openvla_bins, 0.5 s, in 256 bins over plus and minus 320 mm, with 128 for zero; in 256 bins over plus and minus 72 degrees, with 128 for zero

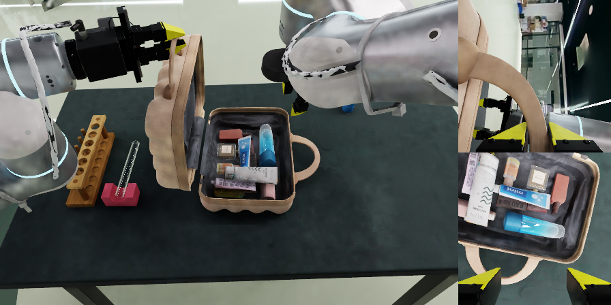R 143 -118 745, -4 50 86, -19 -85 49, 56. L -94 -207 604, 94 -27 23, 0 -64 -77, 14. Camera 699, -3 -65 -76

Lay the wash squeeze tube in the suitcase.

139 130 149 132 135 118 170 128 128 128 128 128 128 0
